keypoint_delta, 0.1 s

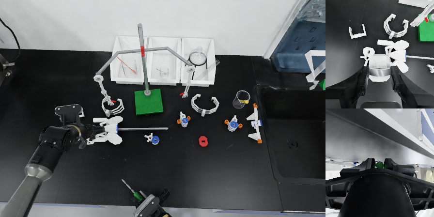R -82 799 74, -64 49 60, -69 -1 -73, 14. L -272 697 284, -3 88 47, 99 -3 13, 35. Camera 839, 0 88 47, 100 0 0

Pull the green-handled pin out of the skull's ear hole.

R493507496492495497499495503 L470504500451499500522496504
